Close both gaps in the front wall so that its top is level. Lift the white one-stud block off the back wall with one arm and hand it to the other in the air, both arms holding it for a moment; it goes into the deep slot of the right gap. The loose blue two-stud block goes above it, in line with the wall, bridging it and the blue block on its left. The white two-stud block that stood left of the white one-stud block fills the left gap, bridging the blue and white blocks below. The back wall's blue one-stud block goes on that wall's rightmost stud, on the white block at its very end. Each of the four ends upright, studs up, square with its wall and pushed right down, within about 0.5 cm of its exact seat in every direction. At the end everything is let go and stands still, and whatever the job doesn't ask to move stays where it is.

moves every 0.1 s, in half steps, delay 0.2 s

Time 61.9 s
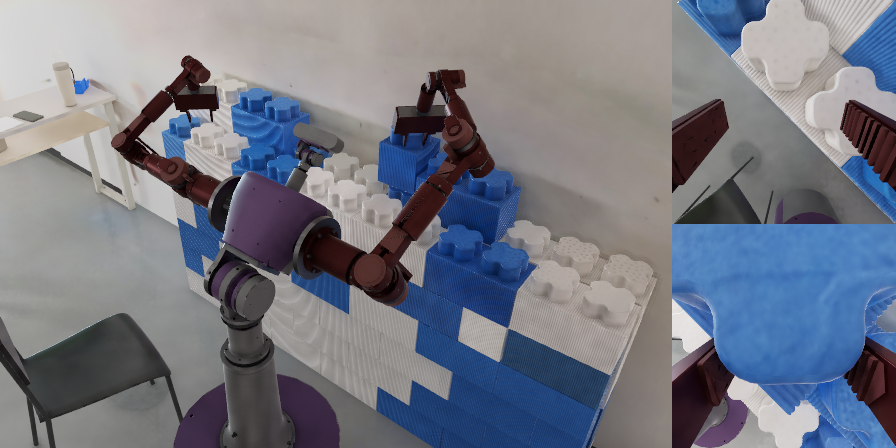C535 R560722691494588547599501511055e583669567 L362746787495590542599501510078e314736709

R441498424
R433498410
R429498406
R429498406
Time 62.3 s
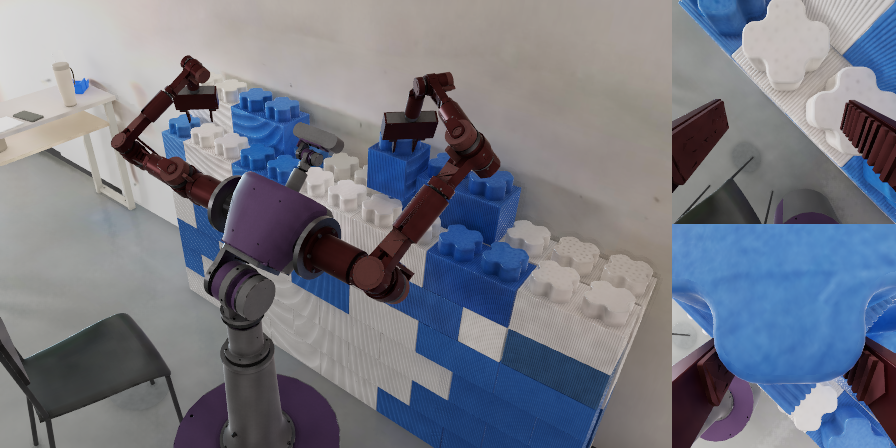C535 R549722678494588546599501511055e584664558 L362746787495590542599501510078e314735709

R432496406
R458496413500504500490
R481498420500508500490
R525500423500518500490
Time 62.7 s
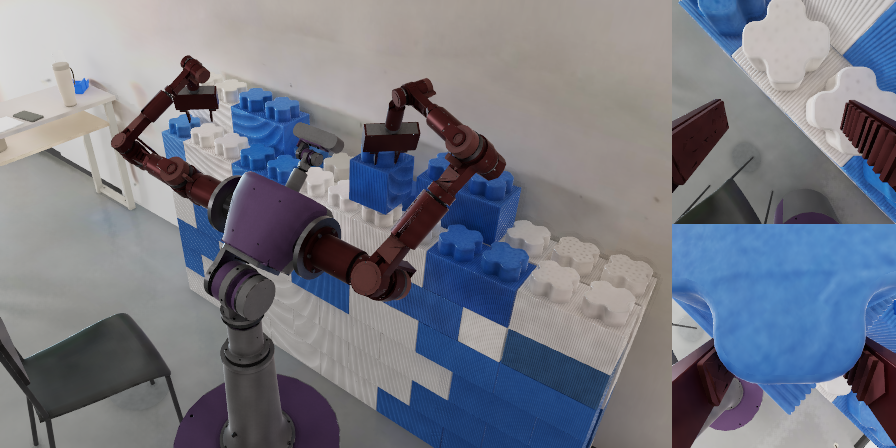C535 R534722658494588546599501510055e583658543 L362746787495590542599501510078e314735709

R561498423500526500490
R584496419502530499490e523516407
R591498416502532499490e523524404
R595498418501534502490
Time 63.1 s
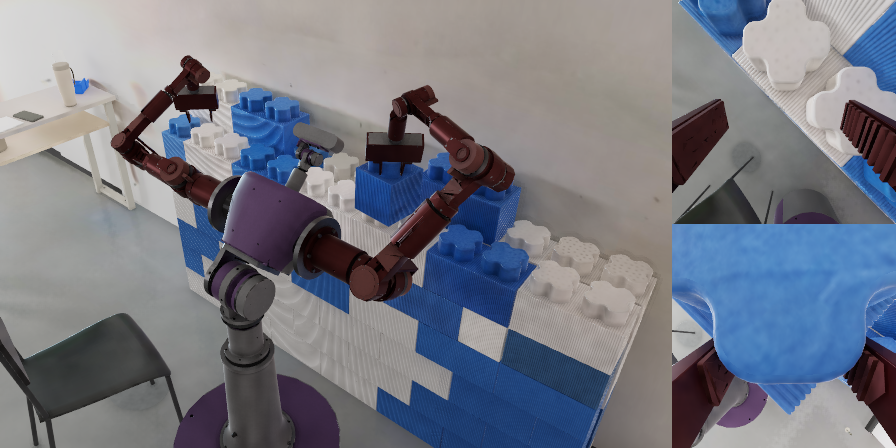C535 R541722641501588547600501495055e584657525 L361746787495590542599501510078e314735709

R593498417501534502490
R594498416502532499490
R594496416500532500490
R594498416500534500490
